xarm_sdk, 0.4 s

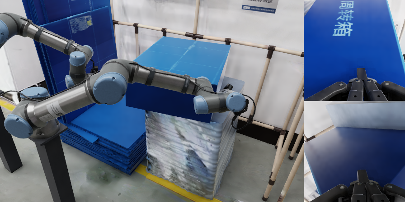R 587 -971 816, 78 45 -42, -57 25 -78, 0. L 465 -445 806, 89 -45 -12, 11 -6 99, 0. Camera -507 -1305 1463, 70 48 -54, 57 -82 1
right.set_servo_cartesian([586.5, -971.4, 816.1, -118.5, 27.1, -73.8])
right.set_gripper_position(0)
left.set_servo_cartesian([465.0, -445.3, 806.1, 97.0, -0.2, 63.3])
left.set_gripper_position(0)

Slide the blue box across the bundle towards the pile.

right.set_servo_cartesian([585.1, -967.1, 818.4, -118.5, 26.8, -73.7])
right.set_gripper_position(1)
left.set_servo_cartesian([466.4, -449.0, 805.2, 97.0, -0.2, 63.4])
